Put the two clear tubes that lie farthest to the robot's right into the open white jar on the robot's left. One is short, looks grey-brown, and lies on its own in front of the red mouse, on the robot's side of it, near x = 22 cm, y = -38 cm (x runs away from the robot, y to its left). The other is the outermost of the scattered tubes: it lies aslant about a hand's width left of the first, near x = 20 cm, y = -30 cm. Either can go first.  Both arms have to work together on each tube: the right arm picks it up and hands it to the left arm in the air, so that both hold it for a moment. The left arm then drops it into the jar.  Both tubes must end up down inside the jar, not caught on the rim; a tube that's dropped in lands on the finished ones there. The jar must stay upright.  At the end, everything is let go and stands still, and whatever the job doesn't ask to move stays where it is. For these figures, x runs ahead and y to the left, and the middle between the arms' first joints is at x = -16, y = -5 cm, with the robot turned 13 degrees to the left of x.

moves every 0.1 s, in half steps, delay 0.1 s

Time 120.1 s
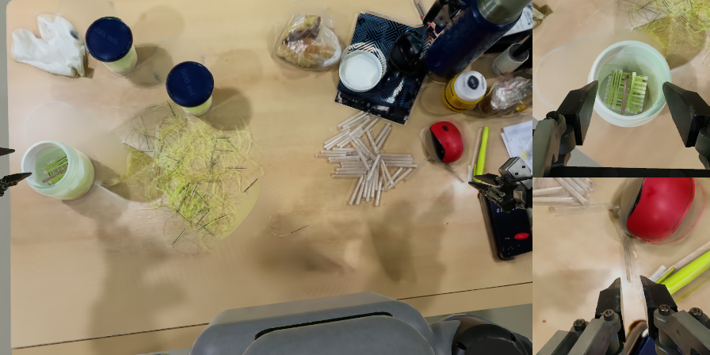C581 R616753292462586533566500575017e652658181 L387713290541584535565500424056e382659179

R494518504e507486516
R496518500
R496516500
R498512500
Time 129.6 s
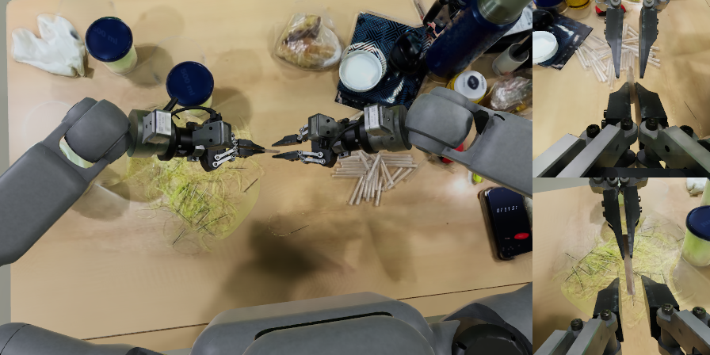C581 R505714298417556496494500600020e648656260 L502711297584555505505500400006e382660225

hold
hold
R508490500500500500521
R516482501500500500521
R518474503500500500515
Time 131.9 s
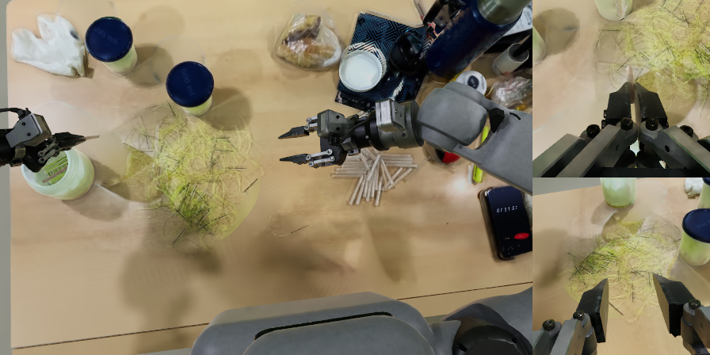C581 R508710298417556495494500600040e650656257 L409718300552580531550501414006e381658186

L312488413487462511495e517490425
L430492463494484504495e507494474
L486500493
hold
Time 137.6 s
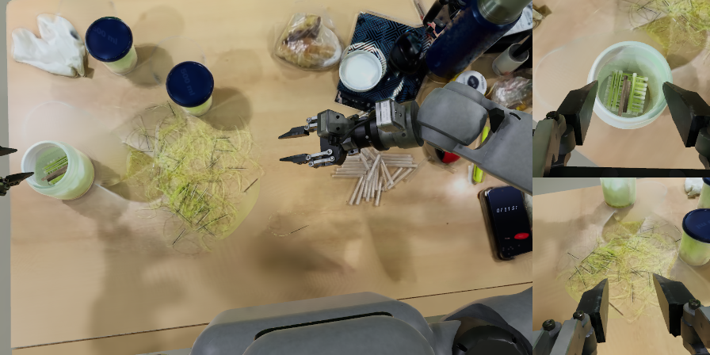C581 R508710298417556495494500600040e650656257 L387714291541584535564500423056e382659179

hold
hold
hold
hold
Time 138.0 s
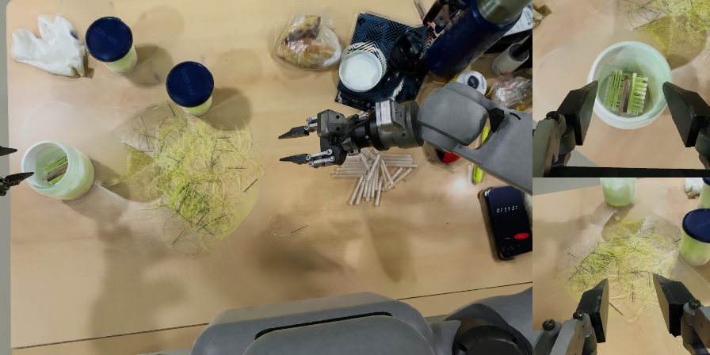C581 R508710298417556495494500600040e650656257 L387714291541584535564500423056e382659179

done
